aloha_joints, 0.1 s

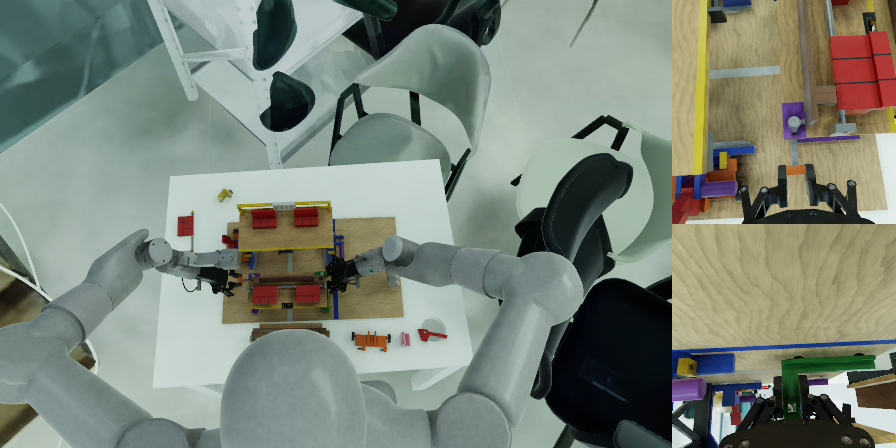R joints 81 35 -126 -82 -119 3 -28, 401 -28 40, 1 70 -71, -100 2 0, 15. L joints -84 51 122 -77 -46 -7 -47, 412 199 58, -1 -58 -81, -100 5 -2, 17. Camera 18 -35 1278, 40 -2 -92, -7 -100 -1
[-1.462, 0.886, 2.135, -1.343, -0.795, -0.128, -0.821, 0.24, 1.411, 0.616, -2.197, -1.430, -2.070, 0.057, -0.487, 0.21]

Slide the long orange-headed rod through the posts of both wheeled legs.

[-1.462, 0.876, 2.132, -1.353, -0.793, -0.118, -0.809, 0.00, 1.411, 0.616, -2.197, -1.430, -2.070, 0.057, -0.487, 0.00]
